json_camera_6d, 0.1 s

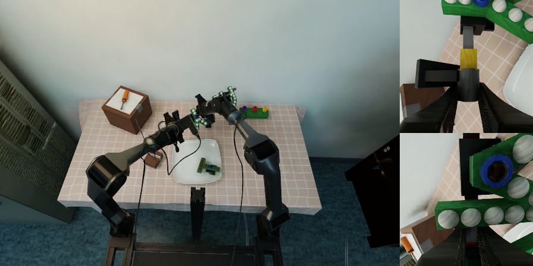R -3 -105 1074, -40 5 91, 49 85 17, 12. L -107 -37 1025, 2 -23 97, 47 86 19, 24. Camera 1019, 2 -54 -84
{"right": {"position": [-0.003, -0.105, 1.074], "rotation": [0.773, -0.516, 0.370, 0.492, 0.855, 0.166], "gripper": 0.012}, "left": {"position": [-0.107, -0.037, 1.025], "rotation": [0.880, -0.458, -0.129, 0.475, 0.860, 0.189], "gripper": 0.024}}

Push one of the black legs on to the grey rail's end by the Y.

{"right": {"position": [-0.012, -0.097, 1.073], "rotation": [0.760, -0.522, 0.387, 0.504, 0.850, 0.154], "gripper": 0.000}, "left": {"position": [-0.100, -0.040, 1.024], "rotation": [0.881, -0.434, -0.189, 0.467, 0.865, 0.185], "gripper": 0.000}}
